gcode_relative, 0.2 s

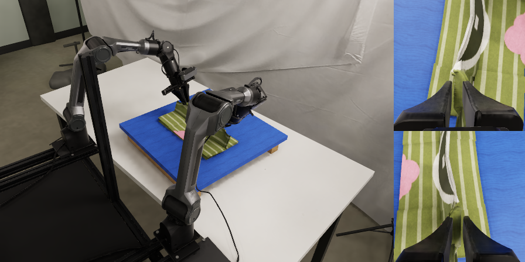R 369 -120 162, 3 58 -82, 98 -18 -8, 12. L 383 95 162, 8 -47 -88, -100 -3 -8, 12. Camera -402 -759 866, 57 57 -60, 71 -70 1

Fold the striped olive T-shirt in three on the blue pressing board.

T1 G91 G1 X-0.5 Y0.2 Z-0.3 A0.0 B0.0 C0.0 S0.0
T2 G91 G1 X-0.1 Y0.3 Z0.1 A0.0 B0.0 C0.0 S0.0
